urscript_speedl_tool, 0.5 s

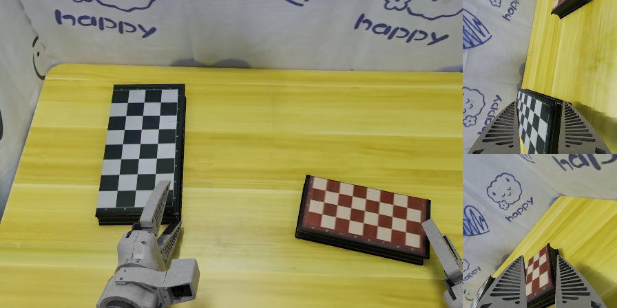R 370 787 293, -11 29 95, 64 75 -16, 60. L -114 785 350, 17 43 89, 15 88 -45, 84. Camera 861, 0 86 51, 100 0 0

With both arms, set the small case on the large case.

speedl(in_tool([0.000, 0.000, 0.000, 0.00, 0.00, 0.00]), a=5) # right
rq_move(128) # right
speedl(in_tool([0.004, 0.010, -0.015, -0.02, 0.01, -0.02]), a=5) # left
rq_move(74) # left
